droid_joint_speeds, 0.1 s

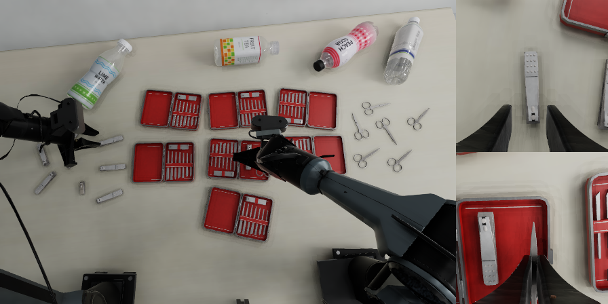R joints 39 109 -60 -13 40 59, 291 -108 37, 19 -6 -98, -18 -98 2, 5. L joints 26 124 -81 -29 61 116, 391 342 41, 5 -44 -90, -99 -17 3, 28. Camera 156 -4 702, 24 -1 -97, -9 -100 -1

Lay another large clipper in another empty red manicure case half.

[0.00, 0.00, 0.00, 0.00, 0.00, 0.00, 1.00, 0.00, 0.00, 0.00, 0.00, 0.00, 0.00, 0.72]
